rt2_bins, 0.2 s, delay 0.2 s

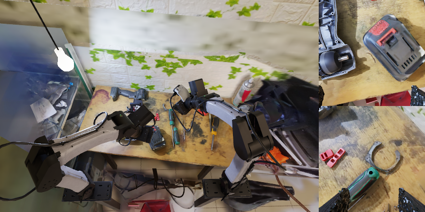R 390 -109 107, 40 49 -77, 73 -68 -5, 49. L 222 74 140, 33 -14 -93, -33 -94 3, 85. Camera -140 7 938, 53 -2 -84, -2 -100 1

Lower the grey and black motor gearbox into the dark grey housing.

0 128 128 127 127 129 129 119 124 98 115 127 124 178 2
